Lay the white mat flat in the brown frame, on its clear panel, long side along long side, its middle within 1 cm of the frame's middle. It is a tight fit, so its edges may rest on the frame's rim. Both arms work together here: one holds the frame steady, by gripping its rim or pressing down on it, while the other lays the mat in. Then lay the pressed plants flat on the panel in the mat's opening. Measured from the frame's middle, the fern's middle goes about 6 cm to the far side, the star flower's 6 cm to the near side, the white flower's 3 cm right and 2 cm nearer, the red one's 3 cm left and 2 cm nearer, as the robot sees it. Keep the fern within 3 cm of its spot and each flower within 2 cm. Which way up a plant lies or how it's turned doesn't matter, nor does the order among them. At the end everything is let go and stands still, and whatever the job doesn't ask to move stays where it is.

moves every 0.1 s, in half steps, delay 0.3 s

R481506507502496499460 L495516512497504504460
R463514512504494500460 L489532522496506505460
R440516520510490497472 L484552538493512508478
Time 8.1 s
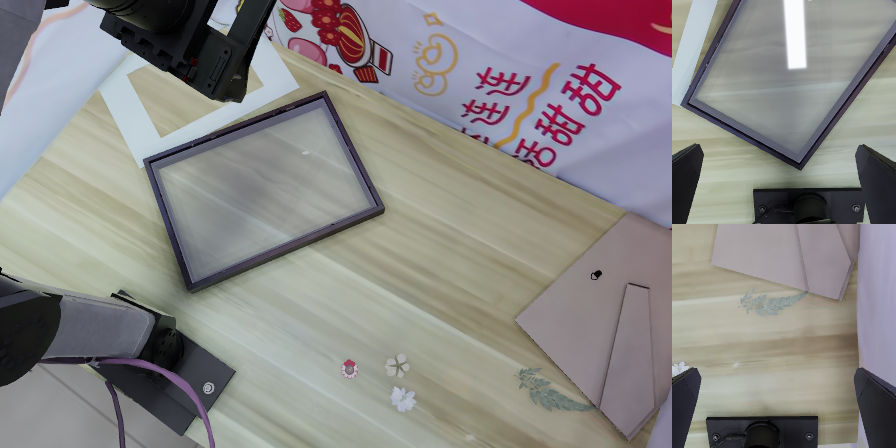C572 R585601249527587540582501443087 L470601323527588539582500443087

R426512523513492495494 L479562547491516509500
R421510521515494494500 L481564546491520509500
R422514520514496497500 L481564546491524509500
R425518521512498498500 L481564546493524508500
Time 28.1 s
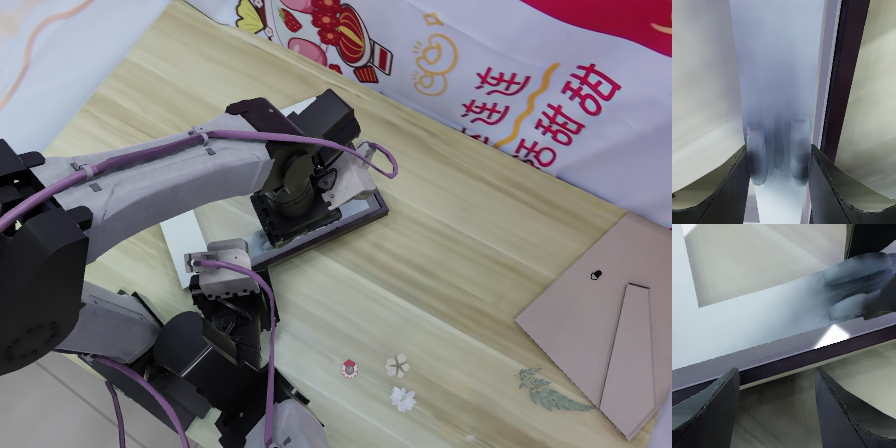C572 R469665286487545588599500514042 L482667300508600501542498409031

R496512500496494497500 L502494504
R496512500495494498500 L504494503
R496512500496494497500 L504496503
R496512500496494497500 L504496503
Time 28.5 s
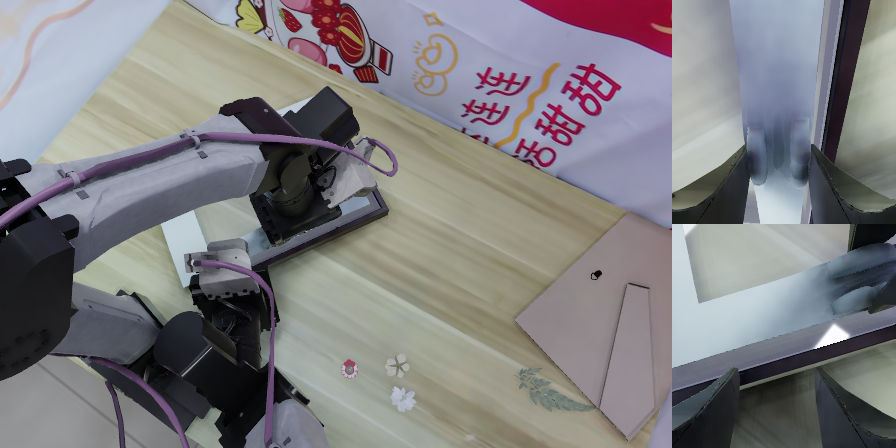C572 R469665286487545588599500514042 L482666301509600503542499409031

R496512500496494497500 L504496503
R496512500496494497500 L504496503
R496512500496494497500 L504496503
R496512500496494497500 L504496503
R496512500496494497500 L504498503
R496512500495494498500
R496512500495494498500
R496512500496494497500
R496512500496494497500 L506502499
R496512500496494497500 L512504496
R496512500496494497500 L512504496
R496512500496494497500 L512508496
R496512500496494497500 L513510495
R496512500496494497500 L512510496
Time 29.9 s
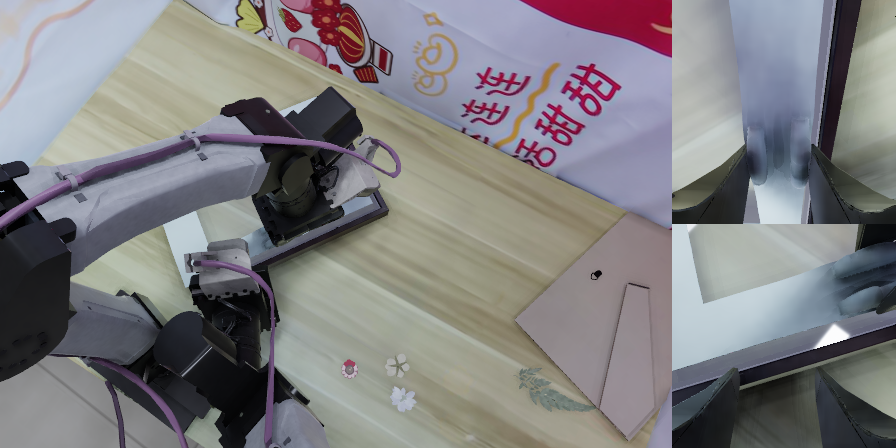C572 R469665286487545588599500514042 L483665300509600504542499409031

R496512500495494498500 L507510501
R496512500495494498500 L504512503
R496512500496494497500 L502512504
R496512500496494497500 L501512502
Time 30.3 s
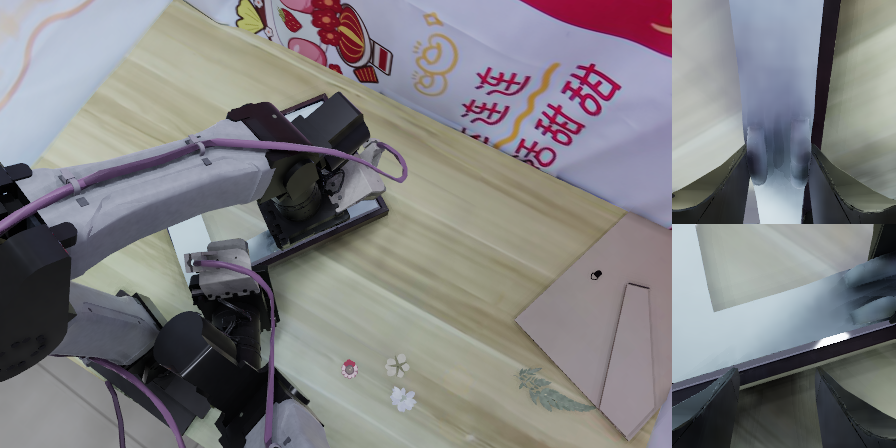C572 R469665286487545588599500514042 L485665299510599504542499409031

R496512500496494497500 L501512502
R496512500496494497500 L500510500
R496512500496494497500 L500506500
R496512500496494497500
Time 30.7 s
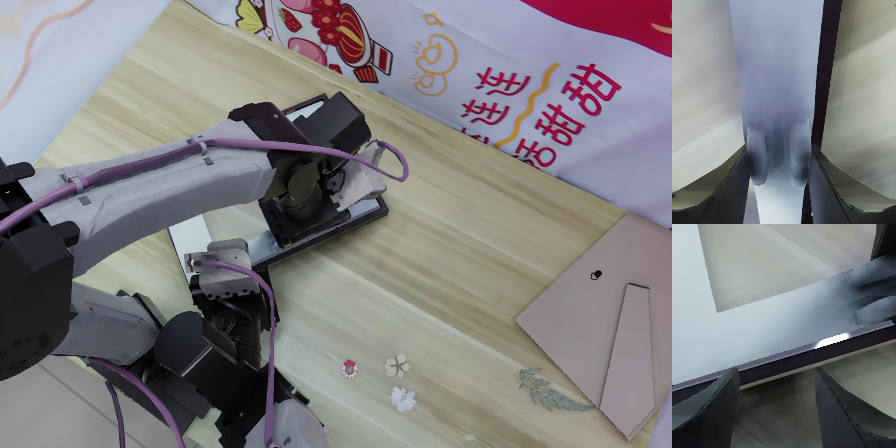C572 R469665286487545588599500514042 L485666299509599504542499409031

R496512500496494497500
R496512500496494497500
R496512500495494498500
R496512500495494498500
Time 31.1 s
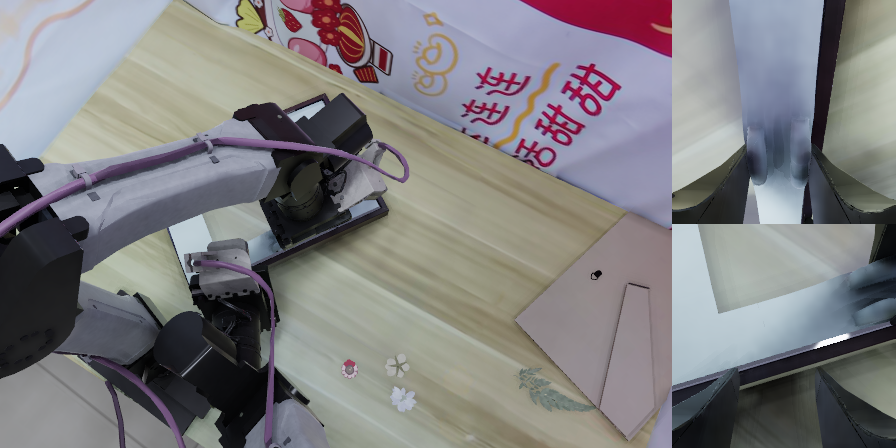C572 R469665286487545588599500514042 L485666299509600503542499409031

R496512500496494497500
R496512500496494497500 L500502500500500500514
R496512500496494497500 L500500500500500500511
R496512500496494497500 L497500499500500500509
R496512500496494497500
R496512500496494497500
R496512500496494497500
R496512500495494498500 L498482501
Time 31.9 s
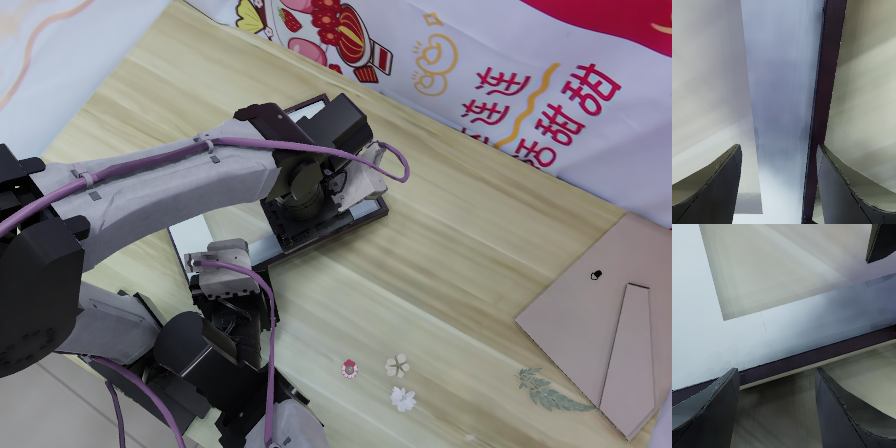C572 R469665286487545588599500514042 L485666300509600504542500409042

R496512500496494497500 L496462502
R496512500496494497500 L496438513
R496512500496494497500 L496424527
R496504500498494501500 L489430553505502493500
